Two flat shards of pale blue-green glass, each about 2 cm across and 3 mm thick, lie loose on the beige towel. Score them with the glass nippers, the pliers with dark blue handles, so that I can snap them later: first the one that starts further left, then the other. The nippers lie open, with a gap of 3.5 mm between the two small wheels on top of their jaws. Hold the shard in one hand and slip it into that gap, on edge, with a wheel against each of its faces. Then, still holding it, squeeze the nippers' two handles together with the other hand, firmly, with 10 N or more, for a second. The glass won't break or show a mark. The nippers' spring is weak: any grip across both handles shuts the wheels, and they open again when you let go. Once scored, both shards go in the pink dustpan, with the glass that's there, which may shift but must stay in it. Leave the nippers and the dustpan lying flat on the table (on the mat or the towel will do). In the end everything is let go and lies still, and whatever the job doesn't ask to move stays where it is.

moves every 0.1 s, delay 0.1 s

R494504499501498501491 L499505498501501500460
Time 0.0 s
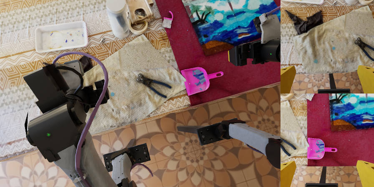C579 R587630313486589543596503526093 L455627277490589545597499524093

R488508498501496501491 L497510497503502500460
R471518495503490502495 L494523493508505501469
R457522492507486504500 L491527491514507502489
R445526490511482506500 L489531490520510503494
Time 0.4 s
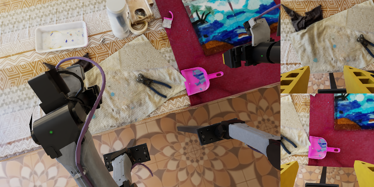C579 R582637312483590539594504533085 L454635274492590543597497524046

R440525492513482508500 L488531495524514505500
R437525496514481510500 L486532499525516506500
R435525499515482511500 L486532502526518507500
R434525500515482512500 L486530503527519508500
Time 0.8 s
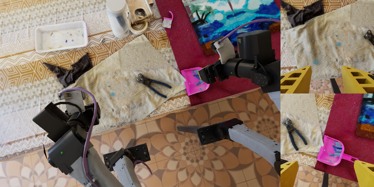C579 R563650305470588538583505555085 L449652266495584555598493520043

R432522500515481513500 L487530502528519508500
R432520502515481514500 L487529501528520509500
R430520502515481514500 L487529500528520510500
R428524501513480514500 L488532501526519510500
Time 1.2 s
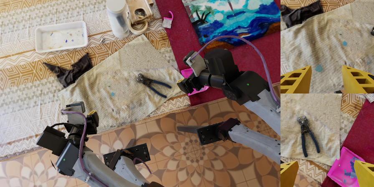C579 R543663301456582537568504573085 L444668262500572570599491509043

R427528500512479513500 L490535500525518509500
R435531501511482513500 L493531503521515510500
R442533502512483513500 L494528505518512510500
R459528503510488512500 L497520507514509510500
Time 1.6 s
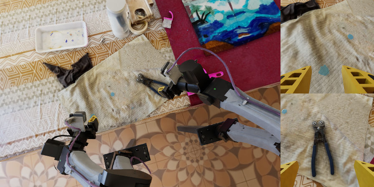C579 R524679299445577531553503585085 L441684260508560579600491497043

R473522505509492510500 L497515506511506508500
R482507506508495510500 L498507505509503506500
R485500506507496508500 L499502505508502503500
R488495503505497507500 L501498504507502501500
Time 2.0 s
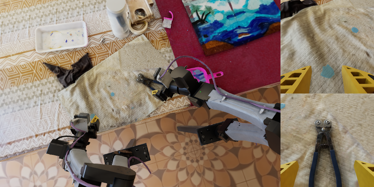C579 R518689299439573532548502588085 L441692260508556582600499491043

R490495501503497505500 L502496503506502499500
R493497499502497503500 L504495503506501498500
R494498498501497503500 L504495502505501498500
R495499497501497502500 L504495502505501497500
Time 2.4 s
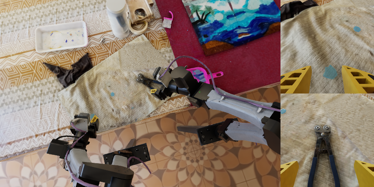C579 R517688300437570533548501588085 L440692261507556583600501491043

R495499497501497502500 L505495502505501497500
R496500497500497501500 L505496502504501497500
R497501498 L505497501503501497500
R499501499 L504499500
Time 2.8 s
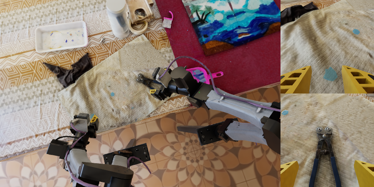C579 R516688300436569533546501589085 L440690261508553585600501490043

L503500500
L503501500
L502501499
L502501499
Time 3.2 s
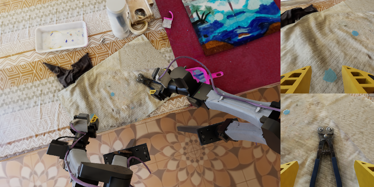C579 R516688300435569532545501589085 L440690261508551586599501490043

L502501499
hold
hold
hold
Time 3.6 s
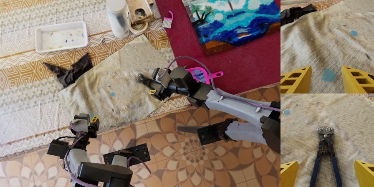C579 R516688300435569532545501589085 L441690261509551585599500490043

hold
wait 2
R500505499 L499504499
R500510499 L500508498
R501522498 L500515497
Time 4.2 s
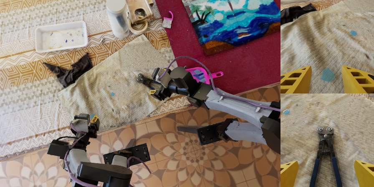C579 R516689299435569532545501589085 L441691261510552585599498490043

R501532498 L501521497
R500530499 L499519498500500504500
R497521501 L496514500501500506500
R494507504503500504500 L492507501501500507500
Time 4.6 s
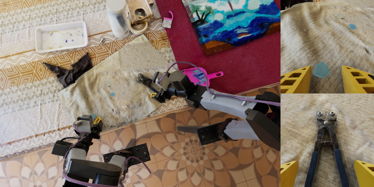C579 R518699298438572530545502589085 L443697260512552585599494490043

R494501504504500504500 L492506501501500507500
R496499503503500503500 L493504501501500506500
R498500501 L495503500500500505500
L496503500500499504500
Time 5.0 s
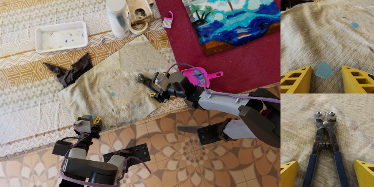C579 R516700299435569532545501589085 L442698260511551585599497489043

L497503499499499503500
R500502499 L497503500499499503500
R500503499 L497503499
R500503499 L497503499
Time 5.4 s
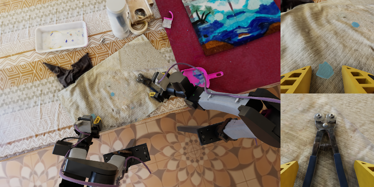C579 R516700299435569532545501589085 L442698260510550586599499489043

R500502499 L498502499
L499502499
L499502499
L500502499
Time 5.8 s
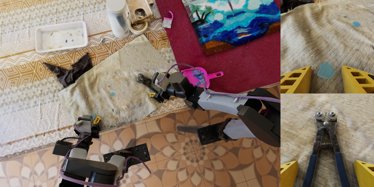C579 R516701299435569532545501589085 L442698260509550586599500490043

L500502499
L500502499
L500502499
L500502499
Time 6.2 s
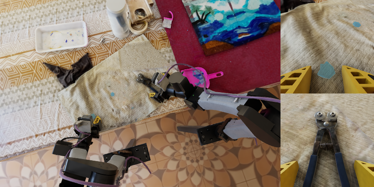C579 R516700299435569532545501589085 L442698260509551586599500490043

L500502499
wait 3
R500500500500501500495 L500501499499500500495
R500500500500501500495 L500501499499500500495
R500500500500500500490 L501500499499500500490
R500500501500501500490 L502500500499500499490
R500500501500501500490 L502500499499500499490
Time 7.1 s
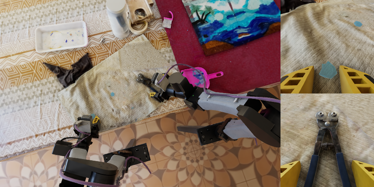C579 R516701298435569531544501590075 L441698260508551586600501490033

R500500501500501500490 L502500499500501499490
R500500501500501500490 L502500499500501499490
R500500501500500500490 L502500500500501499490
R500500500499500501490 L502500500500501499490
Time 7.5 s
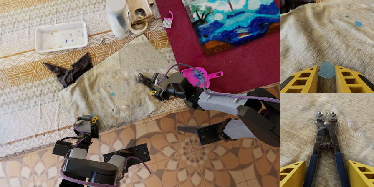C579 R516701299435569532545501589060 L441698260508551586600501490022

R500500500499500500490 L502500500500500499495
R500500500499500500490 L502500500500500499495
R500500500499500500490 L502500500500500499495
R500500500499500500490 L502500500500500499505
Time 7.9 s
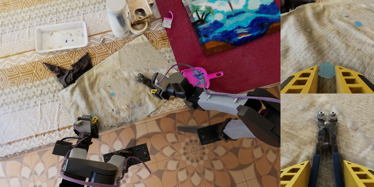C579 R516700299435569532545501589045 L441698260508551586600501490022

R500500500499500500490
R500500500499500500490
R500500500499500500495
R500498499499500500495 L501498500496501498500
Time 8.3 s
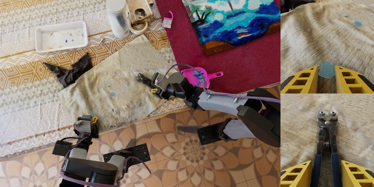C579 R516700299435569532545501589041 L441698260508551586600500490022

R500496499499500500495 L501496500493501496500
R500486499500498500505 L500490499484501492500
R501475499500496500500 L499484499477502489500
R505472497500485500500 L501479500471502486500
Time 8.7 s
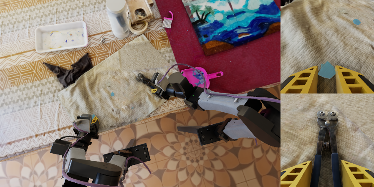C579 R516700298436570532545501589041 L442698259512560579599494490022

R507469497501474501500 L503474502469501483500
R506470499503465504500 L515476507468500481500
R502471496504459506500 L526479511466499480500
R500473491504455508500 L541487517466497480500
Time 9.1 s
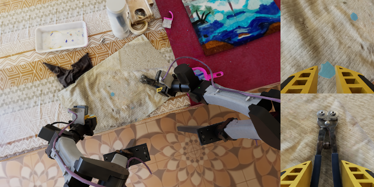C579 R522698299435574517530504595041 L443693261525581552597477489022

R500478487503453508500 L549492521467495480500
R503487484502453507500 L552496524467494481500
R507493480500453506500 L551497528468492482500
R507496479499459506500 L550495532469492483500
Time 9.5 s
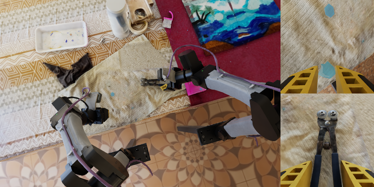C579 R524695300432573494493502600041 L460692265542589517591458496022

R506497479498465507500 L552495533469491484500
R504497479497474507500 L554494533469491483500
R502497482496482507500 L556494533468492483500
R500497485496488507500 L553495530473491484500
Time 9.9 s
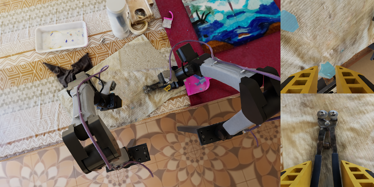C579 R526699297438574475464501593041 L475693273552584485585449512022

R498497489496493508500 L551495528478491484500
R498499492496495506500 L541495520487490487500
R498502492495496505500 L531496518493490490500
R498502493496497505500 L522496515498491492500
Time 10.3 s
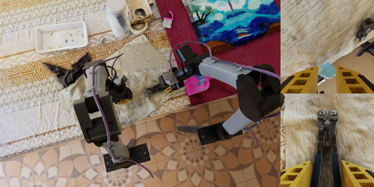C579 R526700296437572471458500591041 L487695278558574468581447525022

R499502493496497504500 L517497516500492492500
R500500494497498503500 L515498516501493493500
R500500494497498503500 L513498515502494493500
R501500494497498502500 L513498515502494493500
